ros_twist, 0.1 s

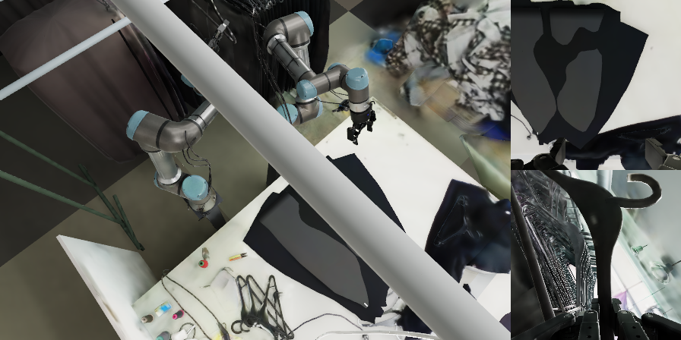R -386 251 753, -32 94 15, 46 1 89, 16. L 379 365 617, 48 2 -88, 0 100 2, 88. Camera 495 -356 1743, -26 23 -94, 67 75 0

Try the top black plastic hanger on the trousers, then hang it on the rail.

right_twist: {linear: {x: -0.063, y: -0.007, z: 0.008}, angular: {x: 0.05, y: 0.01, z: -0.05}}
right_gripper: {position: 0.000}
left_twist: {linear: {x: 0.000, y: 0.000, z: 0.000}, angular: {x: 0.00, y: 0.00, z: 0.00}}
left_gripper: {position: 0.088}
